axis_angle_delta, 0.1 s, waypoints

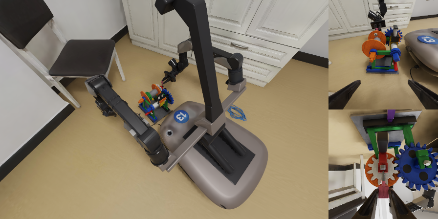R 378 -122 232, 5 98 -17, -99 7 11, 19. L 340 233 241, -1 -71 -71, -100 2 -1, 95. Camera -182 429 1061, 38 -38 -85, -71 -71 0

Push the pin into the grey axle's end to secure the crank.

right position: -0.1 0.2 -0.4; rotation: 0.01 0.54 0.84 0.8; gripper: 0.0
left position: 0.0 0.0 0.0; rotation: -0.21 0.38 0.90 0.8
